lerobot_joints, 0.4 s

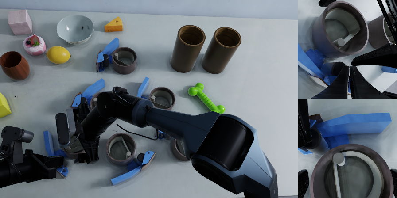R joints 53 127 -87 39 43 -77, 216 148 36, -13 52 -85, 97 25 0, 99. L joints 13 67 -6 -68 49 79, 156 183 68, 34 -62 -70, -29 -78 55, 2. Camera 8 5 704, 46 -8 -88, -2 -100 9
{"right_j1.pos": 53.4, "right_j2.pos": 126.6, "right_j3.pos": -87.2, "right_j4.pos": 39.5, "right_j5.pos": 42.8, "right_j6.pos": -76.8, "right_grip.pos": 99, "left_j1.pos": 13.1, "left_j2.pos": 66.7, "left_j3.pos": -6.4, "left_j4.pos": -67.9, "left_j5.pos": 48.7, "left_j6.pos": 79.4, "left_grip.pos": 2}

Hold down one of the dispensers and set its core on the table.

{"right_j1.pos": 53.4, "right_j2.pos": 126.5, "right_j3.pos": -87.2, "right_j4.pos": 39.3, "right_j5.pos": 42.8, "right_j6.pos": -76.6, "right_grip.pos": 73, "left_j1.pos": 11.6, "left_j2.pos": 65.9, "left_j3.pos": -6.2, "left_j4.pos": -66.7, "left_j5.pos": 47.0, "left_j6.pos": 77.1, "left_grip.pos": 2}
